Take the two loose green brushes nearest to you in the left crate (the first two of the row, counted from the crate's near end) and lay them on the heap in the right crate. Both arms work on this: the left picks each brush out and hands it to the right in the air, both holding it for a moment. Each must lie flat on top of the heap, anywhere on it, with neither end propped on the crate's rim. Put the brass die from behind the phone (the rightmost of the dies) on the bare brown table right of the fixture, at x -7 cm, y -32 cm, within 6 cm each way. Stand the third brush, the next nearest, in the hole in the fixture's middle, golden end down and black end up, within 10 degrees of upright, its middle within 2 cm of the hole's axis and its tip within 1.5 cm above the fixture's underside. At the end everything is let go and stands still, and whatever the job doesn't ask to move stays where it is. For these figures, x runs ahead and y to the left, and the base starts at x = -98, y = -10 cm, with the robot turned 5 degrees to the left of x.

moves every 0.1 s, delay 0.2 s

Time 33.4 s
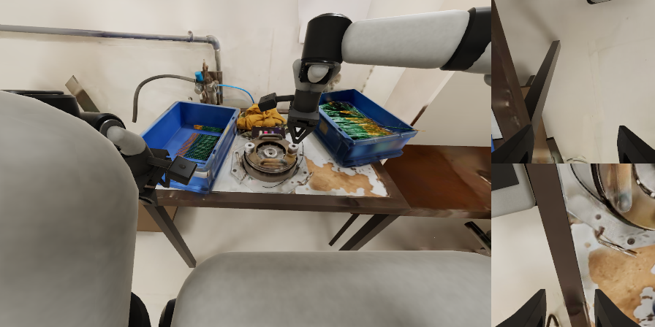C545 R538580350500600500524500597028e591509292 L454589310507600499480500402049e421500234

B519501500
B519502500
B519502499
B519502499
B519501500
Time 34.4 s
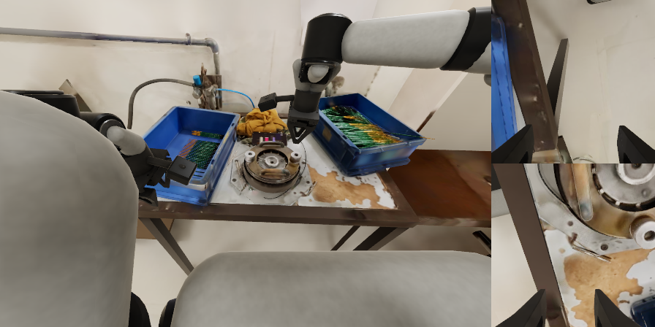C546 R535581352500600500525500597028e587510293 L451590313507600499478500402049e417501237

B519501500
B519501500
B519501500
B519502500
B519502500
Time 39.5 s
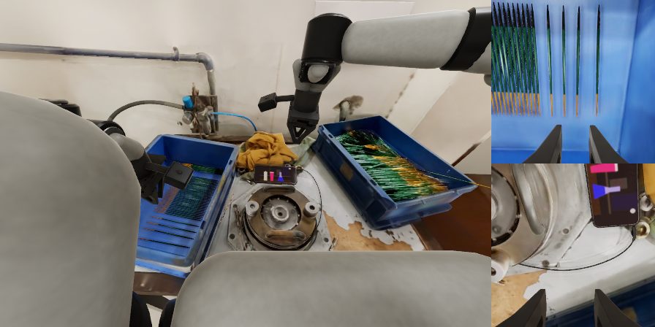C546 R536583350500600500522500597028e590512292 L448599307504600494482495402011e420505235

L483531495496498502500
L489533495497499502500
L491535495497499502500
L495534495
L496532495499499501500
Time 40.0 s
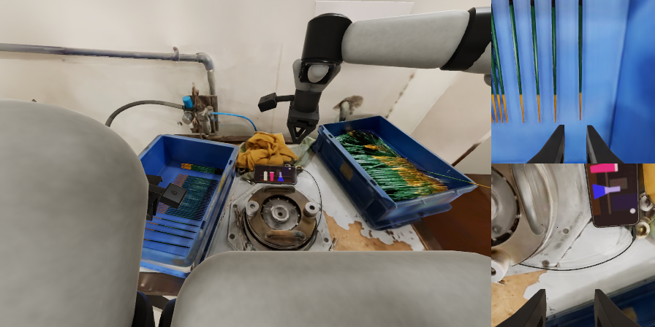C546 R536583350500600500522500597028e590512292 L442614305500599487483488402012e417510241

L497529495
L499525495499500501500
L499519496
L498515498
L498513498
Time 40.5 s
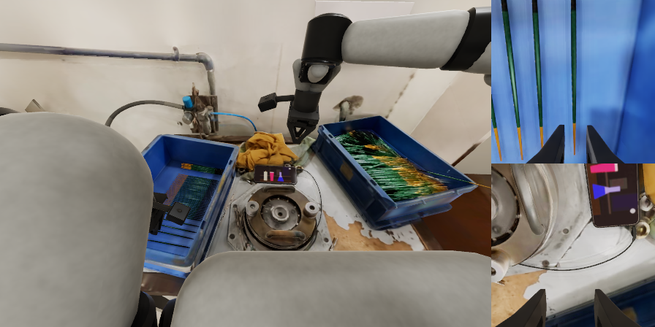C546 R536583350500600500522500597028e590512292 L441627302499599486484486402012e415517247

L498512498e504503505
L498510498e504502505
L499502508
L500499515504501500500
L499506502
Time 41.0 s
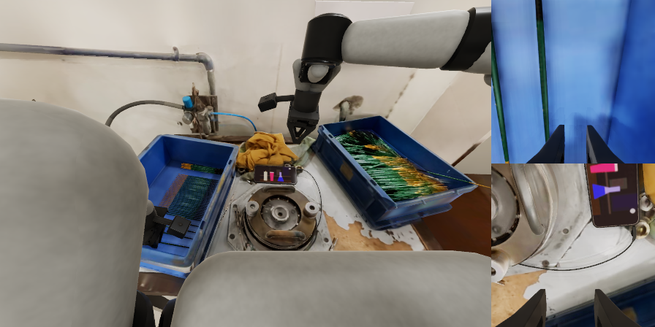C546 R536583350500600500522500597028e590512292 L441632300498599485485485402012e415520249

L498507500
L500504501
L499502501
hold
hold
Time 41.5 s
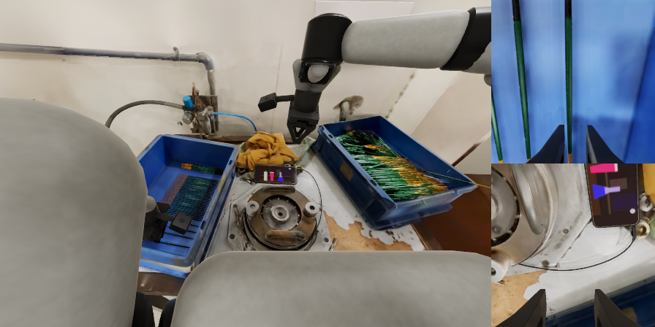C546 R536583350500600500522500597028e590512292 L441634300499599485484485402012e415521250

hold
hold
hold
L500502501
L499505501501500501500
L499505500
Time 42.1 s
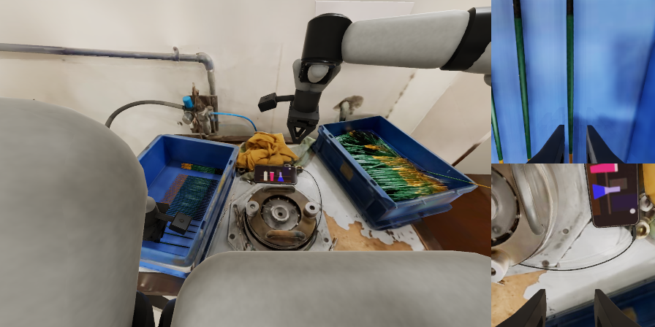C546 R536583350500600500522500597028e590512292 L440635301499599485484485402012e415522250

L499505499
L498506499
L498505499
L498505499
L499506500
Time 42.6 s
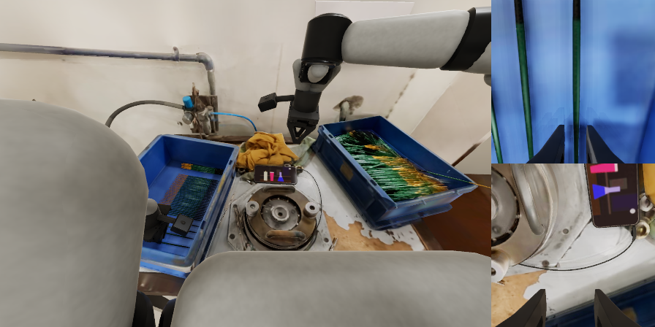C546 R536583350500600500522500597028e590512292 L440638301498599486484486402012e414523252

L499505499
L499505500
L498506500
L498506500
L500500500
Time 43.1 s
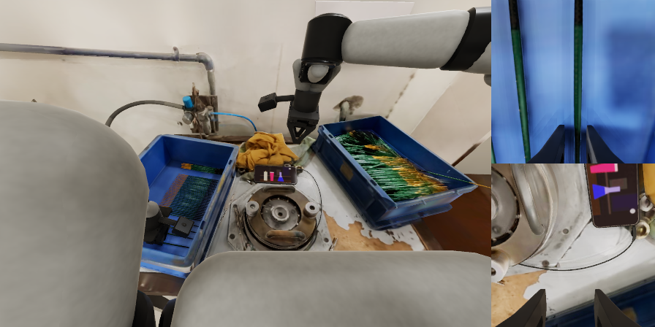C546 R536583350500600500522500597028e590512292 L440640301498599486484486402012e414525253

hold
L500499499
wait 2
L498501499
L497504499
L498503498
L498503499
L498503499500500500487
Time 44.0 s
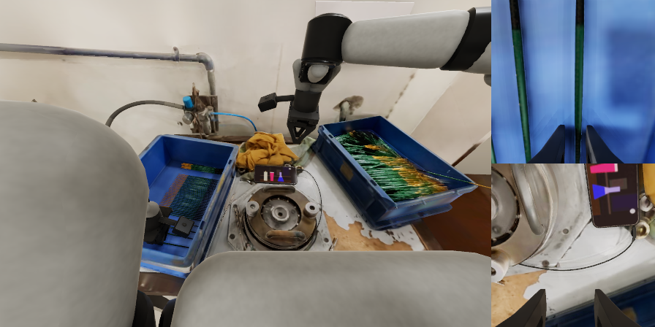C546 R536583350500600500522500597028e590512292 L440640301498599486484486402012e414525253

L498503499500500500487
L498503496
L497503496
L497502496
R499499498502500507500 L498489498499499499497
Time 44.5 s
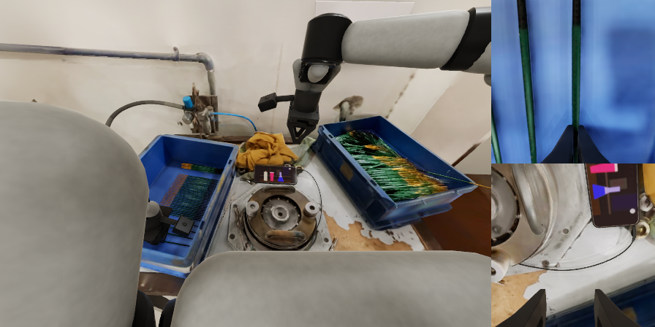C546 R536583350500600500522500597028e592513291 L441640302498599487484487402002e414524252

R498498496503500514500 L499476501499499497497
R502500494503501515500 L501464505499498493497
R506503494502502513500 L503459510501498490497
R502502494501501510500 L501466508501498492497
R502500496502501510500e516504486 L502467506500497491497
R500499496503500512500e517504484 L506463507500497488497
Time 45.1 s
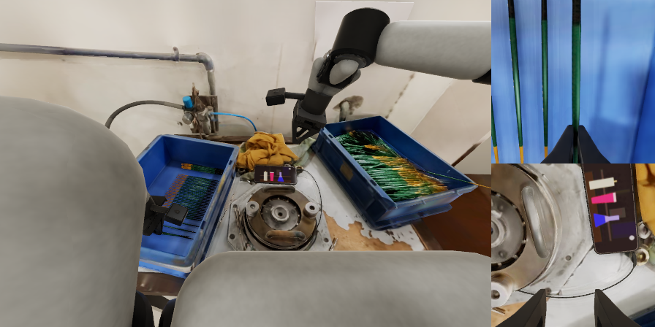C546 R535581348479598506523499597028e602518286 L441627304510599487485489402002e415517247

R502499496502501511500 L502463509501497489497
R503500496502501511500 L503465509500497488497
R501500495503501513500 L508466509500497486497
R502499496502501510500 L508471509500497489497
R504500496502501510500 L513475509500497489497
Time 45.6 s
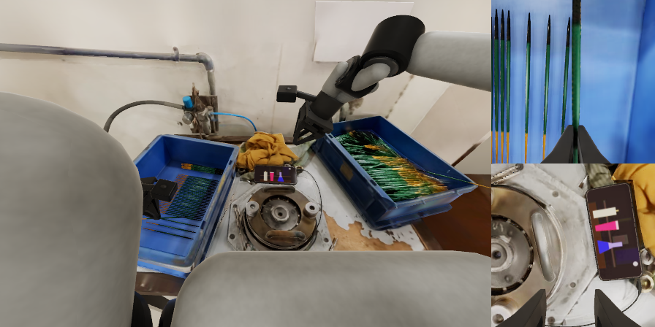C546 R534580346458590511522499598028e610520279 L446611308533594489487493401002e417511242

R500498495503501513500 L521474510500497486497
R502500495502501510500 L517478509501498489497
R504501496501501509500 L519481510501498490497
R500498496503501512500 L527482511500498487497
R501499496502501510500 L526483511501499488497
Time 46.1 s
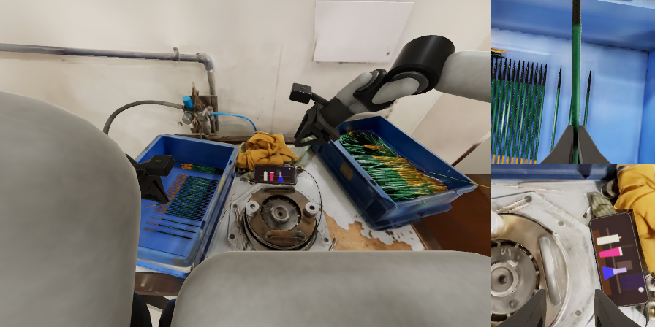C546 R534580344442581514522499598028e615521271 L454601312552585492492495400002e417510241

R503500496501501510500 L526484511501498488497
R501498496503500512500 L529482512501497486497
R502499496502501510500 L527484512501498488497
R502500495501501510500 L527485512501498488497
R500498495502501512500 L531484513501497486497
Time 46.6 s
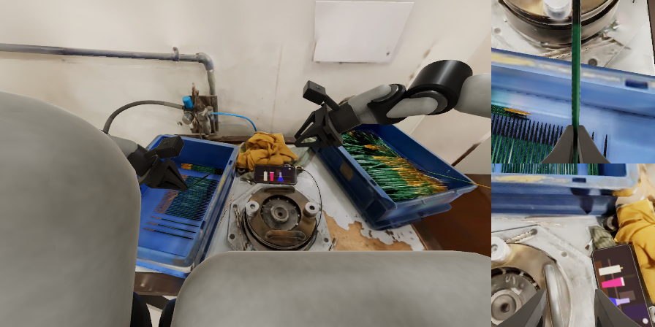C546 R534578342428567518522499597028e618521264 L468594317569572495495498400002e417512244

R501501494502501510500 L527485511501498488497
R502503494501501510500 L528487511501498488497
R500500494502501512500 L533488512501497486497
R501501495501501510500 L531490510501498487497
R502502495501501510500 L532493509501498487497
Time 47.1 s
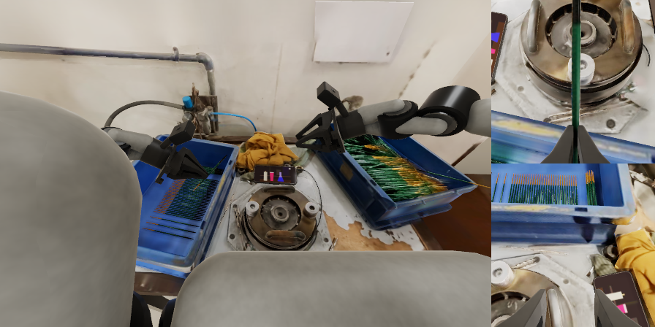C546 R533576340416550520522497597028e620522260 L482588323583555500500500400002e416517249

R501499496502501512500 L535493510501498486497
R501502495501501511500 L534495508500498487497
R502502496501501510500 L533495509500498487497
R502500496501501511500e499502500 L535496510501498486497
R502501495501501510500 L533497510501498487497
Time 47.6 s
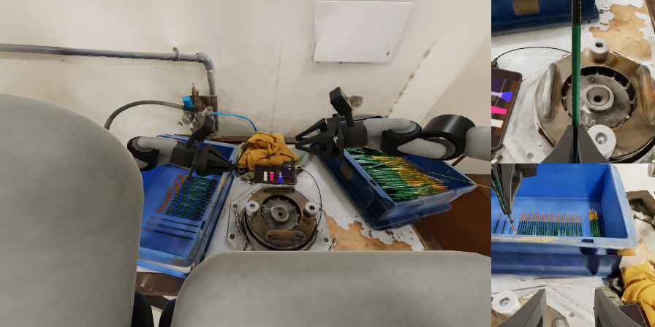C546 R532575338408532522522497598028e621524258 L498587327593537504504500400002e415525258

R501498497503500510500 L533497510500497487497
R497492497504499512500 L532495511501497487497
R498500495501499511500 L531496509500498488497e503533516
R500502498500500506500 L519497506500499492497e502523509
R499501497500500505500 L516498503500499493497
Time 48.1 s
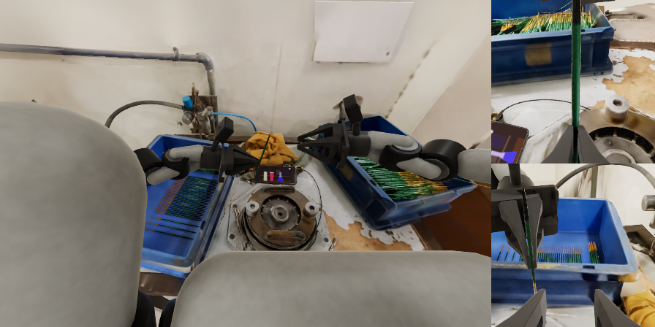C546 R533574336404514523523497597028e621526258 L513586333598516508508501400002e416537266

R499499497500500506500 L517499502500499494497
R500501497500500506500 L516498503500499494497
R500502497500499505500 L512499504500499495497
R499501497500499504500 L509498504501499496497
R499501498499500503500 L508498504501499497497
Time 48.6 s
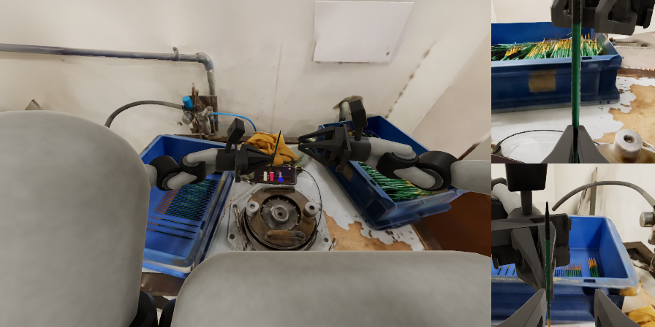C546 R533574335403505523523497597028e621529259 L522586334599506510510499401002e418547271

R499501498499500503500 L507497504501499497497
R499501498500500503500 L507497504501500497497
R499501498500500503500 L507497503501500497497
R500501498 L505497503
L502497502
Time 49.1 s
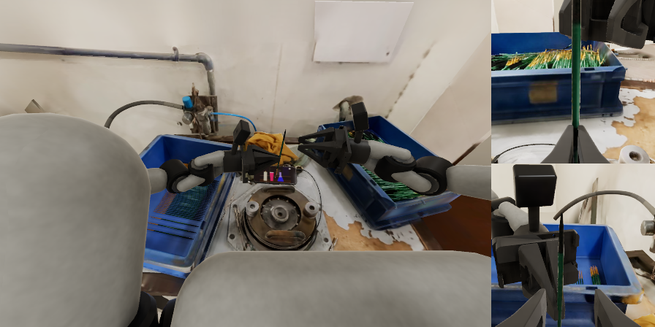C546 R533573335403501523523498597028e621530260 L525586335599501511511499401002e419551272

L500497503
L499497503
L499498502
L499498502
L499498502
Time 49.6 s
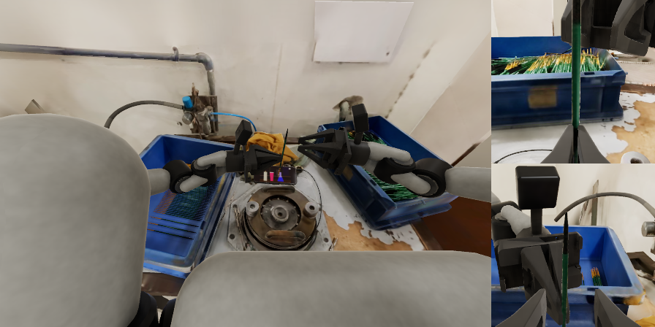C546 R533574335403500523523498597028e621531260 L526586335599501511511499401002e420552273

L499498502
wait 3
R492500502
R485500503
R483500503
R487499502501500500500
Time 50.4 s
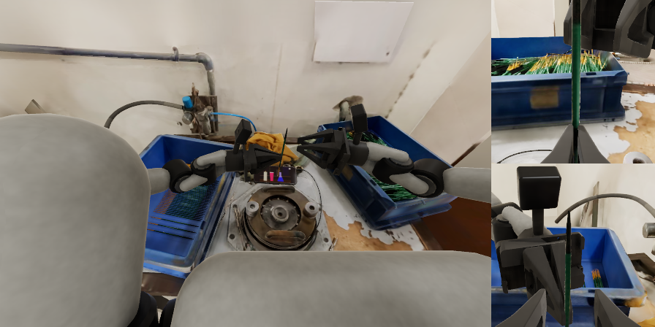C546 R531574335403500524524499597028e621532261 L525586336599501511511499401002e420552273

R489498502
R490498502
R491498502
R491497502
R491497502
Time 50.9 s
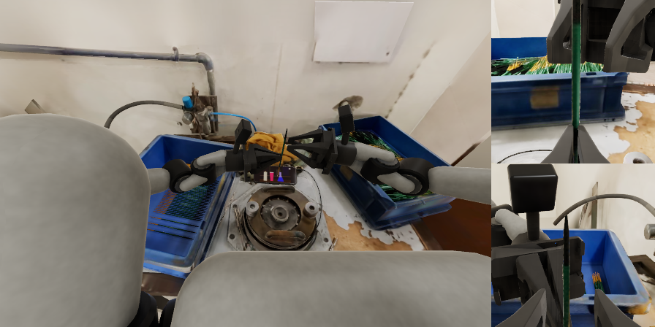C546 R526575336403499524524500597028e621535263 L525586336599501511511499401002e420552273

R492497502
R495497501501499500472
R497497500501500500472
R499497501501500499486
R500497501
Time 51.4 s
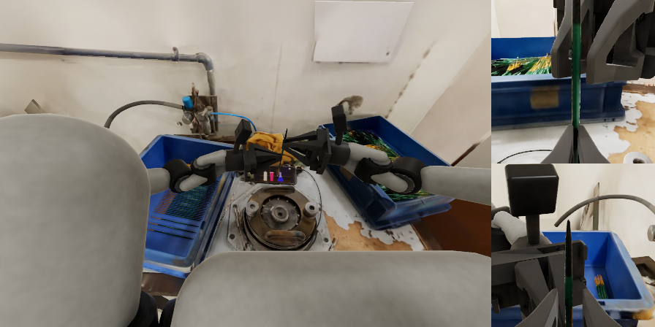C546 R524575336403499523523500597003e620537265 L525586336599501511511499401002e420552273

R500498501
R499498501
R499498501
R500498501
R500498501
R500498501
hold
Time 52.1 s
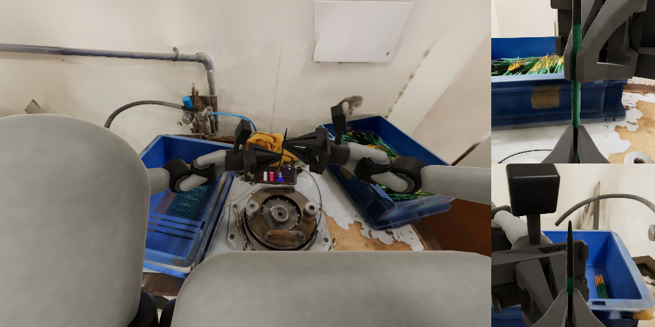C546 R523575336403500523523500597003e620537265 L525586336599501511511500401002e420552273

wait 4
L500499499500500499514
L500499500500500499511
L500500500500500500509
R500501498 L500500500
R500501498
R500501498
R514502498499499496498 L489499497500500505500
R529503499500498492498 L478500494501501510500
R540503501501499489498 L470499492501502512500
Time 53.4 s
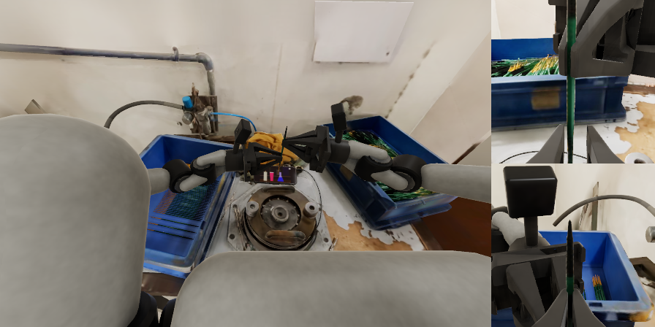C546 R524574336403501522522499597003e621535264 L524586336599502511511500401013e419550272

R529501503501500492498 L480499494500502508500
R529501502501500492498 L481500493500502509500
R533501500500498490498 L478500490500502511500
R542502503501499488498 L471499491501502513500
R530500504501500492498 L480500494501502509500
